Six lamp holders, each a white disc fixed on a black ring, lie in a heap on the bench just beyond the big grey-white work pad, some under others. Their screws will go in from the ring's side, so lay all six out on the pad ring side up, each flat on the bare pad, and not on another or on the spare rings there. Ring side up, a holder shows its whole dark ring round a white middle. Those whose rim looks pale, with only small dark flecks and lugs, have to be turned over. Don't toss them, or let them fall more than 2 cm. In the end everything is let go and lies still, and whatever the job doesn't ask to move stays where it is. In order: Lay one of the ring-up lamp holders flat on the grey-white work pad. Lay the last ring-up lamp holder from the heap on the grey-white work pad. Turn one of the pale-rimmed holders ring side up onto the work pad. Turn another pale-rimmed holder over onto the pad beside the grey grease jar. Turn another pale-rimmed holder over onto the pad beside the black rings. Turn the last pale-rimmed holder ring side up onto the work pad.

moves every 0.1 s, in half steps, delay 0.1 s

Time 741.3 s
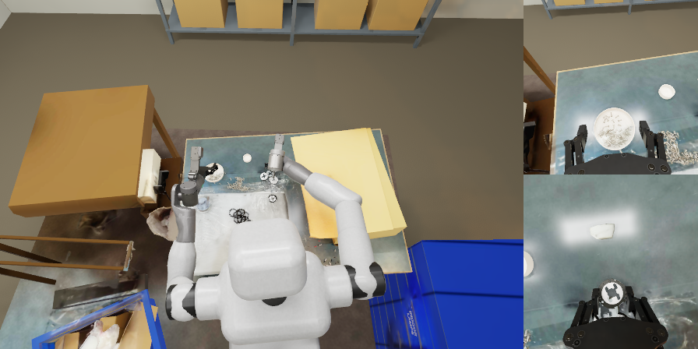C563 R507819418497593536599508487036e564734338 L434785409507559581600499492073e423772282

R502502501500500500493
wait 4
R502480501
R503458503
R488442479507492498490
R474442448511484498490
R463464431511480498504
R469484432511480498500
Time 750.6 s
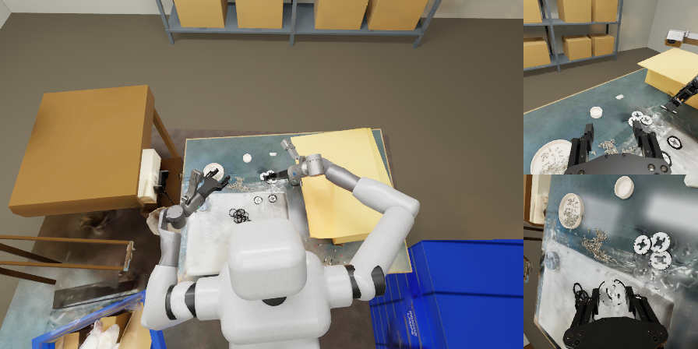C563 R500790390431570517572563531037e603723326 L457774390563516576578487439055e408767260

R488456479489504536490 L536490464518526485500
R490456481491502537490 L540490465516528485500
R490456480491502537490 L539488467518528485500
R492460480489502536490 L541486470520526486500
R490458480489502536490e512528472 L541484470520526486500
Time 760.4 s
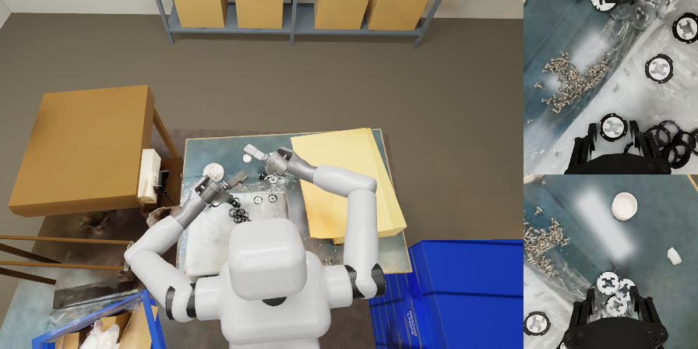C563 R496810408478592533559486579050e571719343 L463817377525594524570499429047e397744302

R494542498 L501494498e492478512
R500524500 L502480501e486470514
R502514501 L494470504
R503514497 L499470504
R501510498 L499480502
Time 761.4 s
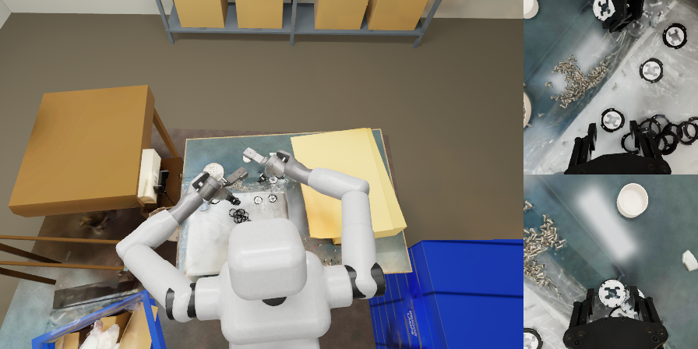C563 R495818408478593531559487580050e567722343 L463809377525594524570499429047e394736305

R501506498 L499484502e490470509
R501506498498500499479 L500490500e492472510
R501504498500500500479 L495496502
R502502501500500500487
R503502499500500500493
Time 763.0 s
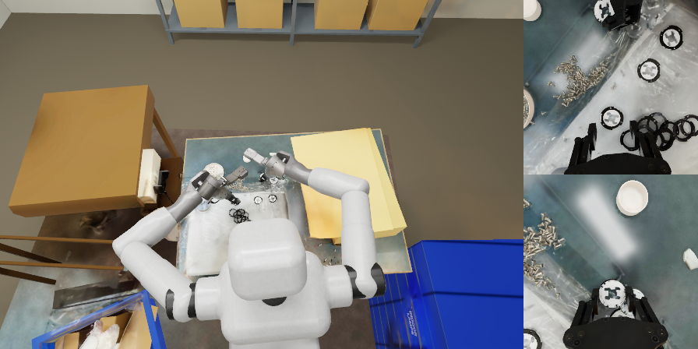C563 R495818408478593531560488579037e567721343 L463806377525594524570499429047e392732306

R494456498 L503488499504502489500
R492440497493506514490 L503482497508504484500
R495438490486512527490 L506476496510504478500e468468471
R503446486483516530490 L505474493511504474500e466468464
R498448482483516530490 L504472495513506475500
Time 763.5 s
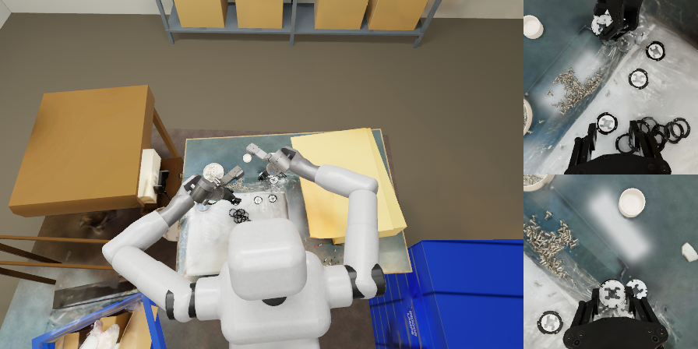C563 R494808404467592523566504575036e575719342 L466801377543585530567493426047e386728299

R496452482482516532490 L506472494513506475500
R497458480482516532490 L508474490512506472500
R499460478482516532490 L505472491512506472500
R497460478482516532490 L505472493512506472500
R499460480483516530490 L507472492512506472507
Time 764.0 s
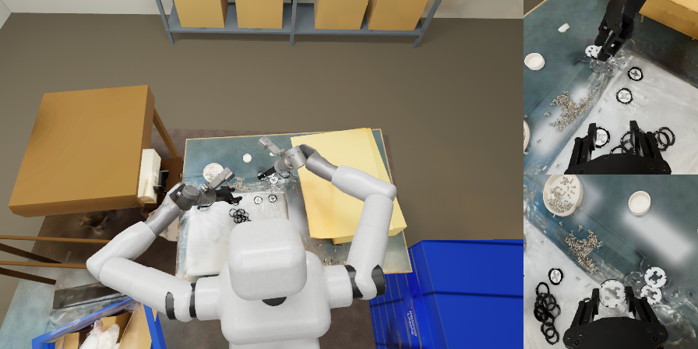C563 R493798398447584515570533563036e586719338 L469793376563569536560487421047e381725290

R499460478482516532490 L505474493512504472508
R499462478482516532490 L505476493512504472505
R503464480483516530490 L505476493512506472500
R499462478483516530490 L505474493512506472500
R501462479480518531490 L504474495512504472500
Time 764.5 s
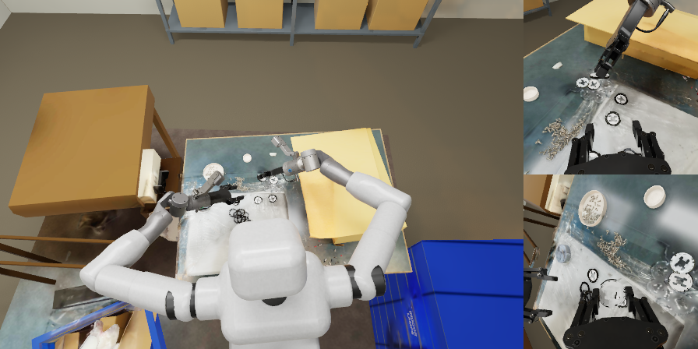C563 R493788392428568511565561545036e597722331 L471784374581545539551482416054e379725284

R499464478480516531490 L506474494512506472500
R501464479483516530490 L508476494512506472500
R501464479483516530490e531524462 L510474497512506472500
R502464477482516532490e529526460 L510476495510506472500
R500464477480518531490 L512474496512506472500
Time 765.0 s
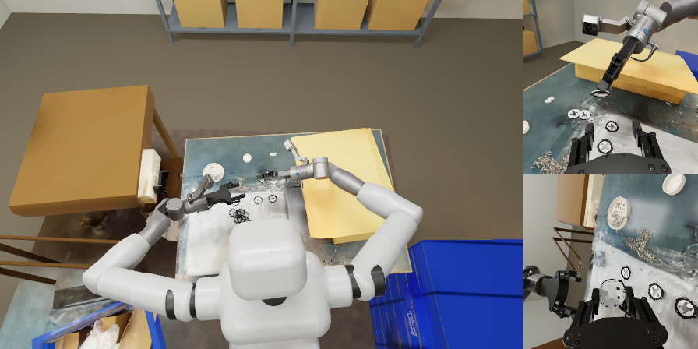C563 R492779386413548512549584524036e605726323 L474775373591517538541481411054e380728283

R502466477481516529490 L512476496512506472500
R502464477483516530490 L514474497512506472500
R503466480482516532490 L516476497512506472500e523544506
R502466477480516531490e519526458 L522476499513506471500e528550510
R502466477481516529490e516528457 L525476502513504471500
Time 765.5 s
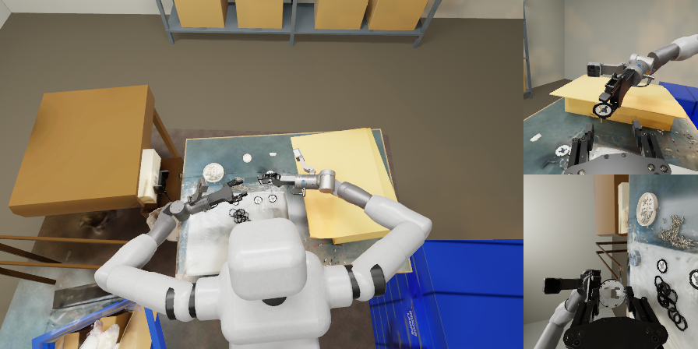C563 R492769379405522520523597500036e611730313 L479766372594484532529483406054e385737286

R502474482486512522490 L528484504507504479500
R501484490491508514490 L526492505505502487500
R501486496495506509490 L521496506503502491500
R501488496497504508490e502518482 L518498504503502492500
R503490499497504508490e500522481 L513496505502500494500
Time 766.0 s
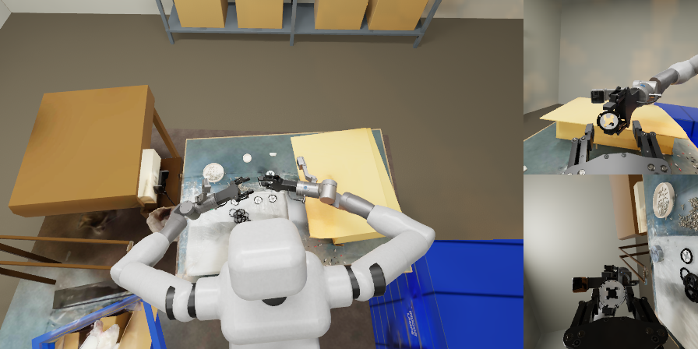C563 R492765376404512525510599491036e614734307 L485763373591471528525485404054e391745290

R501492498495504507490 L512496502502500494500
R499490497495504507490 L512498502502502494500
R501488498497504508490 L514498503502502494500
R502492501498504506490 L509498503
R503496503e498516487
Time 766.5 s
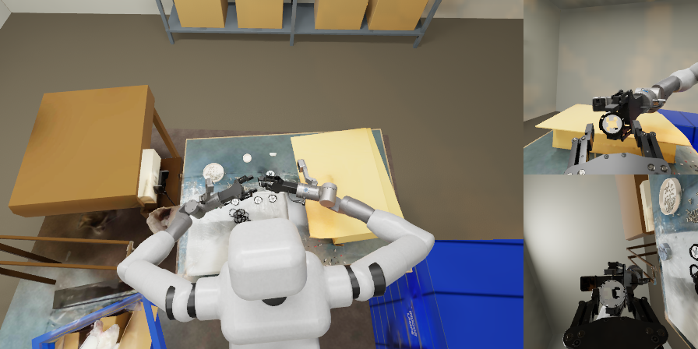C563 R492763374404507527504599487036e614736305 L488762374590467527523485404054e393747292

R503496503e498514489
R501496503
R499496502
R499494504
R499496504
R499496502
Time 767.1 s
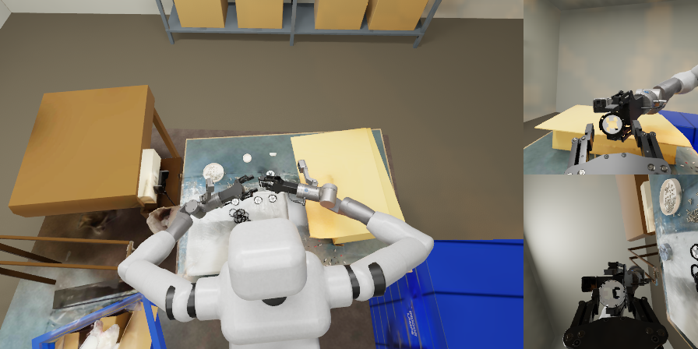C563 R492763374404507528503599487036e614738303 L488762374590466527523485404054e394748292

hold
hold
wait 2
L508500503
L515500505502498501500
L517498506
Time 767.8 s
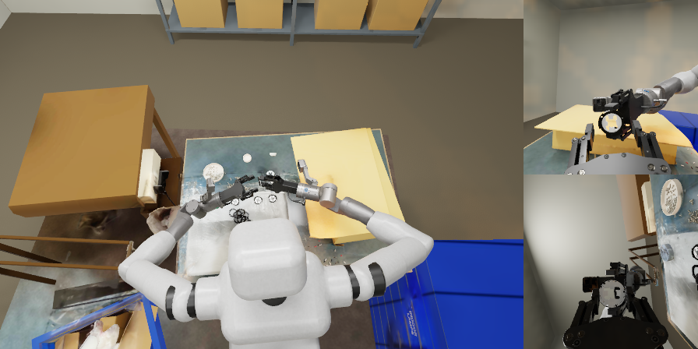C563 R492762375404507528503599487036e614738303 L489762374590466527524485404054e394748293

L511496504
L511496504
L514500503
L510500501
L508500503
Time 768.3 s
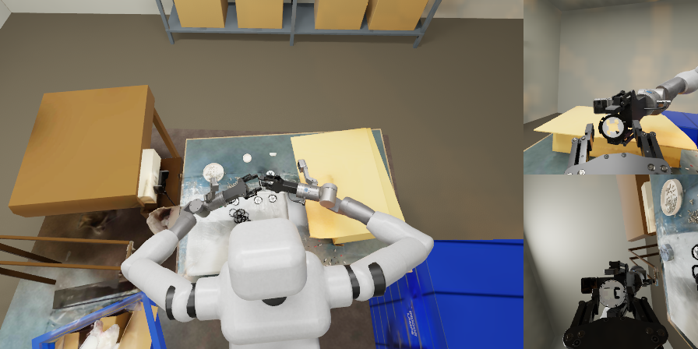C563 R492762375404507528503599487036e614738303 L492762375590466528524486404054e395749294

L506500502
L504500501500500500475
L502500501500500500475
L502500501500500500484
L502500501500500500493
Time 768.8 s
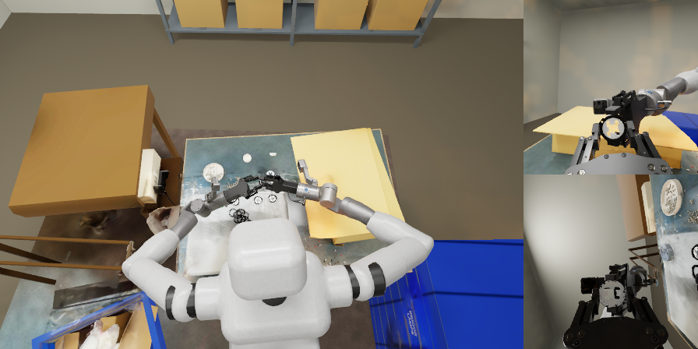C563 R492762375404507528503599487036e614738303 L493762375590466528524486404037e396749294

L500500500500500500493
L500500500502500501493
hold
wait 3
R500502500500500500514
R500502500500500500514
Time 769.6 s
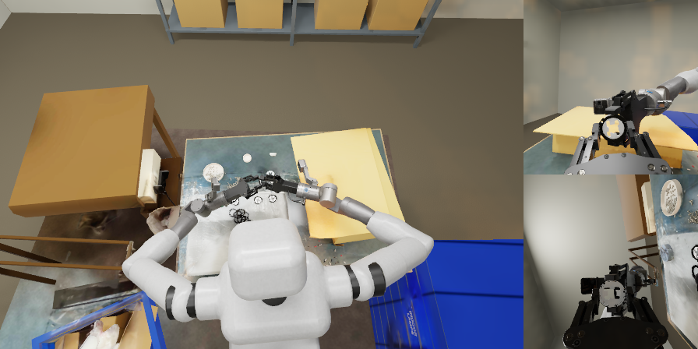C563 R492763375404507528503599487039e614738303 L493762375590466528525487404037e396749294

R504500501500500500511
R508500503
R526502509501500498500e504510484 L482500496497500501490
R541504515501500496500e506506479 L463502491497500503490
R536518524507496486500 L455520495492496516490
